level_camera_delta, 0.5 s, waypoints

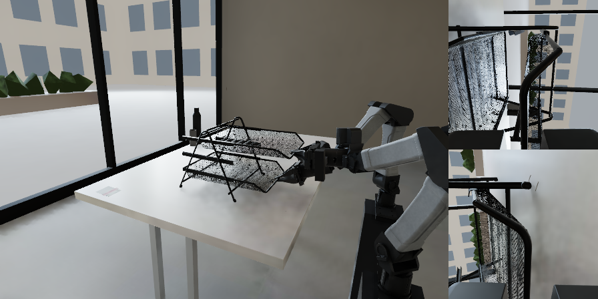R 211 409 975, -82 37 43, 33 93 -17, 7. L 244 275 898, -87 11 48, -9 -99 5, 4. Camera 455, 0 28 96, 100 0 0

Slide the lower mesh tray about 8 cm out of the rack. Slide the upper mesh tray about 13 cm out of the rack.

R510503499500499497539 L503506494498499500540
